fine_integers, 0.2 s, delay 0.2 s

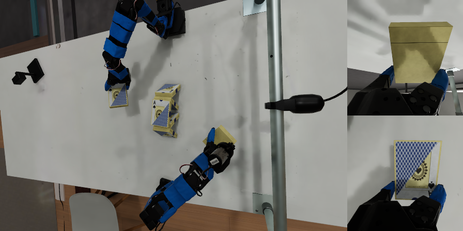R 159 -83 105, 33 48 -81, 88 15 44, 63. L -214 85 107, -46 -46 -76, 70 -71 0, 63. Camera -251 -32 645, 36 7 -93, -93 -1 -36
15864,-8320,10536,-17952,-23569,-9494,6327,-21350,8486,10749,25182,10313,-9306,6333

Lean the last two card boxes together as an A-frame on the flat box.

16013,-7412,16641,-10672,-28771,-12734,2197,-19943,7048,17584,22964,10093,-11759,2249
